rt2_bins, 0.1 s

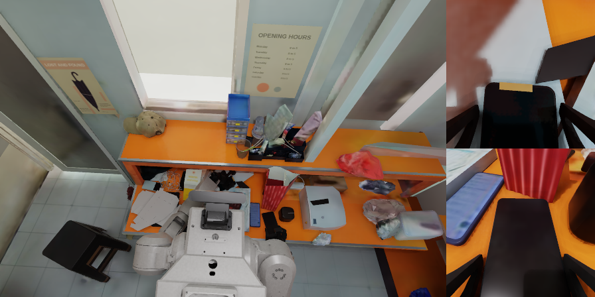R 270 -355 14, 86 21 -46, 25 -97 1, 89. L 584 -65 30, 27 -54 -80, -86 -51 6, 89. Camera -102 -21 1536, 54 1 -84, 5 -100 2

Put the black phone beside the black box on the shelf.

0 128 128 128 128 127 128 115 129 129 128 127 127 128 116
